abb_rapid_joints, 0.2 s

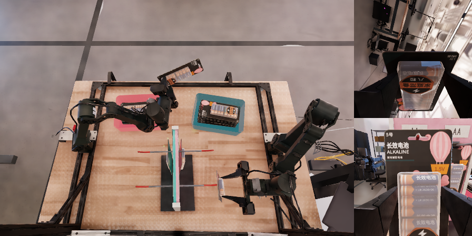R joints 59 81 29 52 58 -1, -210 -162 236, -1 100 1, 100 1 1, 56. L joints 10 118 62 71 -75 -94, 235 55 229, 99 -9 7, -4 33 94, 56. Camera -312 -7 1026, 42 2 -91, 1 -100 -1
T_ROB_R: MoveAbsJ [59.0,80.8,28.8,51.9,57.6,-0.7], vmax, fine, tool0;
T_ROB_R: g_MoveTo 55.6;
T_ROB_L: MoveAbsJ [9.9,118.1,61.9,71.0,-75.1,-93.5], vmax, fine, tool0;
T_ROB_L: g_MoveTo 55.6;

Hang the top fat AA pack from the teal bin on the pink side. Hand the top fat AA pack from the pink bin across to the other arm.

T_ROB_R: MoveAbsJ [58.4,81.7,29.1,52.7,57.0,-0.6], vmax, fine, tool0;
T_ROB_R: g_MoveTo 14.6;
T_ROB_L: g_MoveTo 14.9;
